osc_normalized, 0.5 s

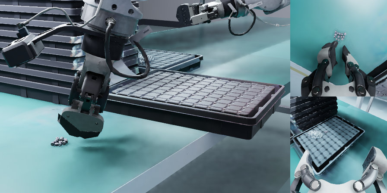R 260 -342 123, 93 26 -24, 27 -96 2, 121. L 418 238 24, 29 5 -96, 17 -99 0, 9. Camera 288 767 233, 6 -96 -29, -100 -7 0

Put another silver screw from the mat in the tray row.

[0.000, 0.000, 0.000, 0.000, 0.000, 0.000, -1.00, 0.053, 0.007, -0.064, 0.000, 0.000, 0.000, 0.85]
